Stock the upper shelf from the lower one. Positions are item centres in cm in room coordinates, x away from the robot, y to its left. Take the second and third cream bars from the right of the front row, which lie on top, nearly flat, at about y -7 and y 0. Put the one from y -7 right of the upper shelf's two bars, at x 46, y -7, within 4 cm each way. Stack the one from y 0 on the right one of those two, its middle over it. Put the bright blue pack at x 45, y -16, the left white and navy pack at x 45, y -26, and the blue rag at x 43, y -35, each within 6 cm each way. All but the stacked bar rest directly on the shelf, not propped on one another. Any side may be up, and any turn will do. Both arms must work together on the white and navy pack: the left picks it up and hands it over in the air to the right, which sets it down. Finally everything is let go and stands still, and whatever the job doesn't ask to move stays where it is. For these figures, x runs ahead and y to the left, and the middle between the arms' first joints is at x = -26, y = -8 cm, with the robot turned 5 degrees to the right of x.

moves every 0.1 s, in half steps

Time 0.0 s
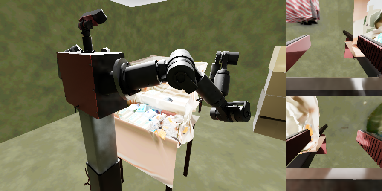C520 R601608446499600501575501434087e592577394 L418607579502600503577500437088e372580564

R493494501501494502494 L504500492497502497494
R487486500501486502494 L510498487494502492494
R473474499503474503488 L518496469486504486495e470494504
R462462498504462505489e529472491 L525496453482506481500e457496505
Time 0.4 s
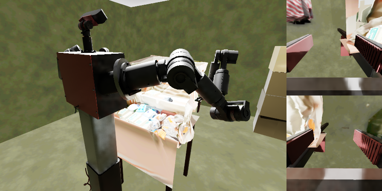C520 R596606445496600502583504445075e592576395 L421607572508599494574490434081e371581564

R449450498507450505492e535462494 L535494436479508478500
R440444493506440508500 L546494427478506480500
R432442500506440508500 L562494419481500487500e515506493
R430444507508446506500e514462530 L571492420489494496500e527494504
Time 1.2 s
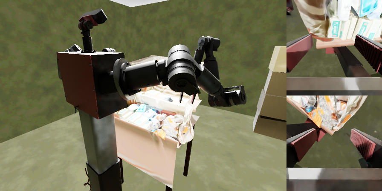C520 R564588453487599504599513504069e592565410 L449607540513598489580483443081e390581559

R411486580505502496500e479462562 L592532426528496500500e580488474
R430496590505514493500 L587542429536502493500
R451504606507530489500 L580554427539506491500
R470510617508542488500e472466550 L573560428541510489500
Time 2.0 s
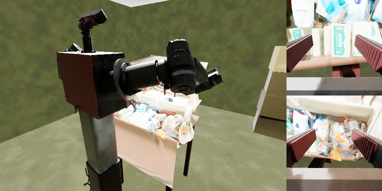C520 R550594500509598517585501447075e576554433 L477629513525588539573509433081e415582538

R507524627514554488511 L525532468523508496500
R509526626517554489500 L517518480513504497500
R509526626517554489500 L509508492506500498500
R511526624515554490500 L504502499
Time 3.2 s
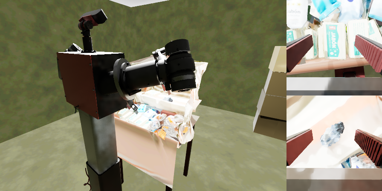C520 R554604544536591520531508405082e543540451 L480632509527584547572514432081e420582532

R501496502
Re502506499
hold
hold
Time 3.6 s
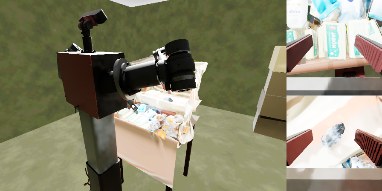C520 R554603544536591520531509405082e543539451 L480632509527584547572514432081e420581533

hold
hold
R500506503504506502500
R502514506505510503500
R502528509507518505500
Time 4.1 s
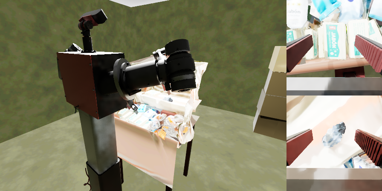C520 R555605545535591521526512404082e543541451 L480632509527584547572514432081e420581533

R502536514509524505500
R502544514509522505500
R500546513508520504500
R501542507504512502500
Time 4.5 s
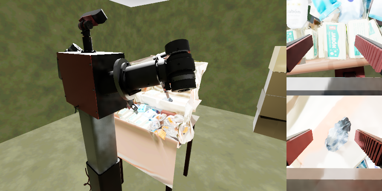C520 R555613548536591521510519402082e540542451 L480632509527584547572514432081e420581533

R501534504
R501524502
R500514500
R500508500500500500460
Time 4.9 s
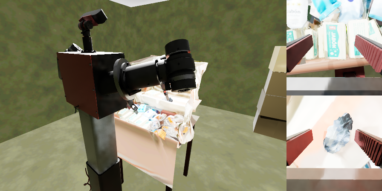C520 R555618549536591521509520402078e539543451 L480632509527584547572514432081e420581533

R500504500500500500460
R500502500500500500463
R503500500500500500483
hold
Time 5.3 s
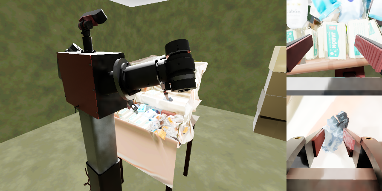C520 R555618549536591522509520402037e539543451 L480632509527584547572514432081e420581533

hold
hold
hold
R502492499500500500495
R503484497500500500495
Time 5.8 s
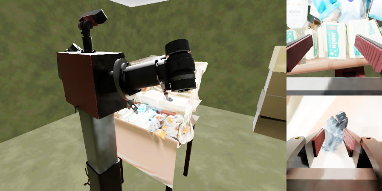C520 R555617549536591522509520402035e539543450 L480632509527584547572514432081e420581533

R519472492496496498495
R532464486492490496492
R560468475485480492492
R579476470480470485492
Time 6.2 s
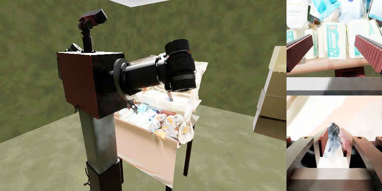C520 R563612545537591518522510403023e544541450 L480632509527584547572514432081e420581533

R598484465475466482492
R606490461470462480492
R601492462473466481492
R589494467476470484494
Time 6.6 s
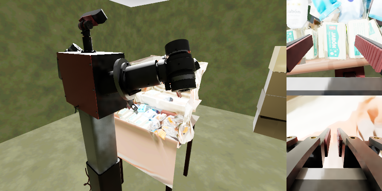C520 R583609537546588511548486414012e553540448 L480632509527584547572514432081e420581533

R563496478483478489495
R542496485491488492495
R519498492495494497495
R507500496
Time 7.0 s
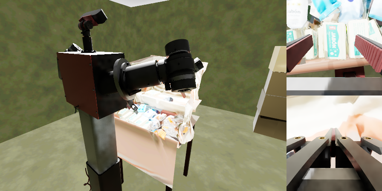C520 R591609534549587509554477419000e557540447 L480632509527584547572514432081e420581533

hold
hold
hold
R485498504503504503540
R472494510506506508540
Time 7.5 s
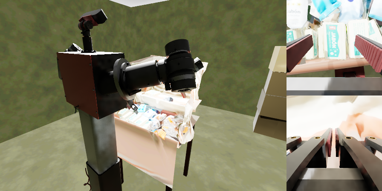C520 R590609534548587509553479418016e556540448 L480632509527584547572514432081e420581533

R443488519512514514540
R417484528517522520540
R398482534521524524532
R389480536522528526521
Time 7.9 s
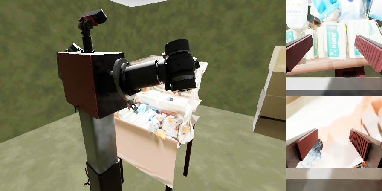C520 R573606540537592514539498408067e551537450 L480632509527584547572514432081e420581533

R392480533519526526508
R399482532518522524500
R431488524514514517500
R456492513508508509500
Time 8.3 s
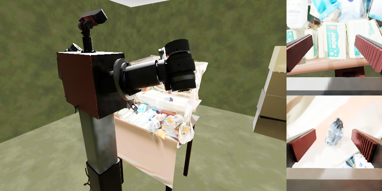C520 R555602546525595520525514404071e546537451 L480632509527584547572514432081e420581533

R480496507504504505500
R494498502
hold
hold
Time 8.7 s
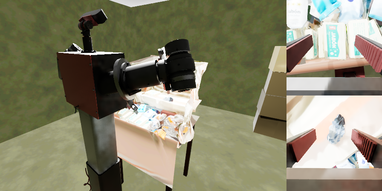C520 R553602547524595521524515404071e545538451 L480632509527584547572514432081e420581533

hold
R503510500
R503518500499498498500
R504538502499496498500
R505552506497494500500
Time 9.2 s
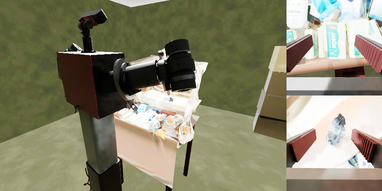C520 R554607547524595521525514404071e545539451 L480632509527584547572514432081e420581533

R508560504496496498500
R505556503499496498500
R504548502
R504538502
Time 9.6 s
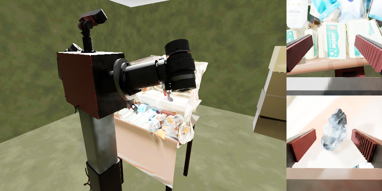C520 R556618548524595520528513405071e544542450 L480632509527584547572514432081e420581533

R501524502
R500514500
R500506500500500500465
R500504500500500500465
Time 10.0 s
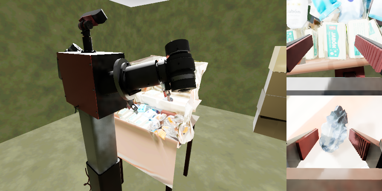C520 R556621548524595520528513405053e544543450 L480632509527584547572514432081e420581533

R501502502500500500474
R501500502500500500493
hold
hold
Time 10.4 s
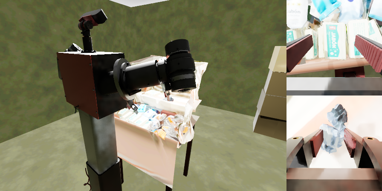C520 R556620549524595521528514405040e544542450 L480632509527584547572514432081e420581533

hold
R500500500500500500507
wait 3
R502492499
R503486497
R513474494497498497500
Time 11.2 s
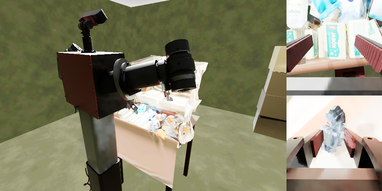C520 R556619548524595520529513405039e544542450 L480632509527584547572514432081e420581533

R521462490496496495500
R550462482493490488506
R572468474487484482506
R594478466482478476500
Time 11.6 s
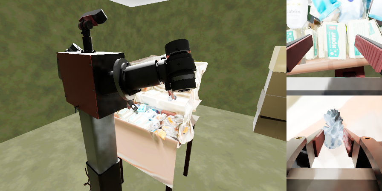C520 R567613543532594515539502408035e548540450 L480632509527584547572514432081e420581533

R611484461478474471506
R605490464481476474500
R597492466484478474500
R567492477490486482500
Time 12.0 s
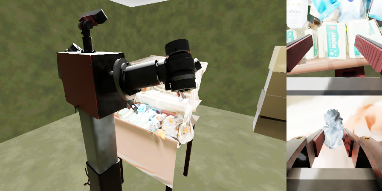C520 R587611536546588510553481417035e555540448 L480632509527584547572514432081e420581533

R543496482493492488500
R520498493496496495500
R506498500
R500498500
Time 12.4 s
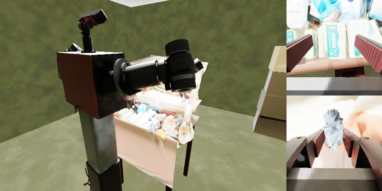C520 R591611534549586509555477419035e557541447 L480632509527584547572514432081e420581533

hold
hold
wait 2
R503508500
R507516502
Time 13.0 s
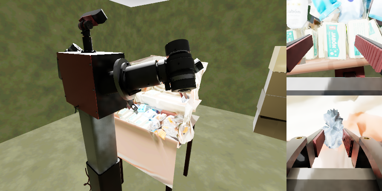C520 R591611534550586509555477419035e557541447 L480632509527584547572514432081e420581533

R513530500
R517542499
R515536496
R509524495
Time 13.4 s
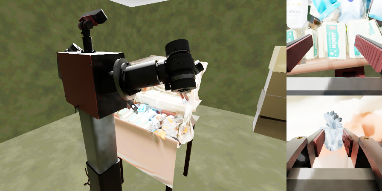C520 R594617535550586510555478419034e558543446 L480632509527584547572514432081e420581533

R506514498499500498528
R500508497499500498529
R502500499500500500521
R500500500500500500505
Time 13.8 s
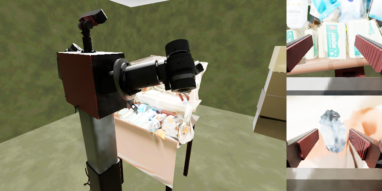C520 R595619534550586509554477419062e558544446 L480632509527584547572514432081e420581533

hold
hold
hold
hold
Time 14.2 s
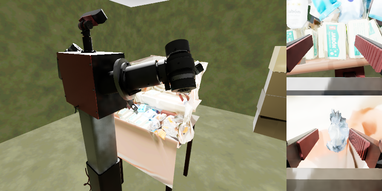C520 R595619534550586509554477419062e558544446 L480632509527584547572514432081e420581533

hold
hold
R494486500 L506502510499500496500
R487474497 L511508519498500491500
R474452491498498501500 L516522534500500487500
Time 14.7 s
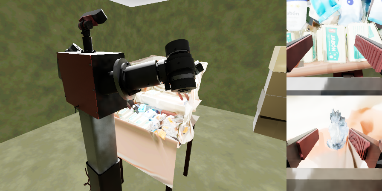C520 R593616533550586508555476420062e558544446 L482634512531583546573510432081e417581536

R460432487500494503500 L519536544498500486500
R444436471500484506518 L515544537498498491500
R433446454496474508518 L510548531
R427464438495464512514 L508538519
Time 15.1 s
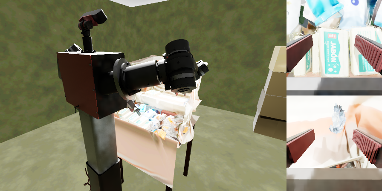C520 R580603526543589514567478429077e565546442 L485642517536582545573505432081e411582542

R425480427494456515505 L506530510e479514500
R423486421494454515500 L504518507e482514494
R423490418492454515500 L500512503
R430490426492458515500e527532467 L501506502500500500494
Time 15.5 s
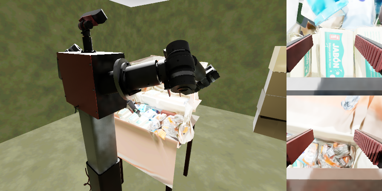C520 R563600510527594520589484457079e576553433 L486646520535582546574506433081e408584542

R436490433493464514500e517530473 L501502502502502499494
R456494454498476510500 L500502500502500499488
R471496469498484507500 L500500500500500500488
R488498486500492503500 L500500500500500500488
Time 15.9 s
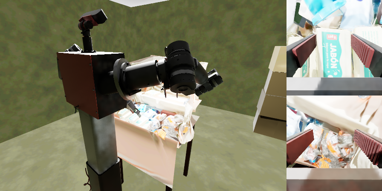C520 R555599501518596522595489472079e578557430 L487646519537581545573505432066e408584542

R497500497 L500500500500500500488
L500500500500500500488
L500500500500500500494
L500500500500500500494
